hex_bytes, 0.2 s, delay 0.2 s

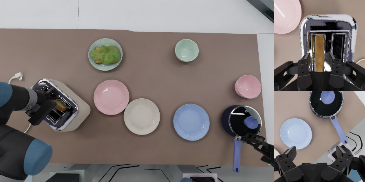R 417 556 -122, 1 100 0, 71 -1 -70, 85. L -356 653 47, 0 100 0, -64 0 -77, 40. Camera 875, 1 99 15, 100 -1 0

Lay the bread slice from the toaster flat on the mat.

8008008008008008000008047F97FD7ED80B7FBCB7
